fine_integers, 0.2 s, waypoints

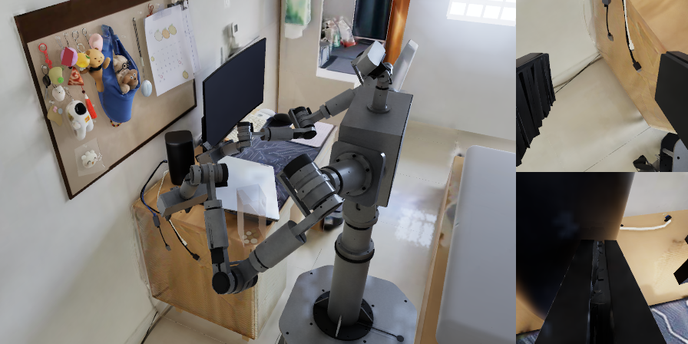R 638 -118 111, 82 -22 -53, -26 -97 0, 0. L 471 327 213, 48 -32 -82, -57 -82 -1, 58. Camera -168 1226 1098, 31 -77 -56, -93 -37 0
63826,-11785,11061,26142,-3488,14586,0,47127,32727,21252,27071,-8525,8648,5782

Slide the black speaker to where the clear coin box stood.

64754,-11411,12061,26240,-3287,14675,62,47129,32755,21216,27046,-8550,8609,5812
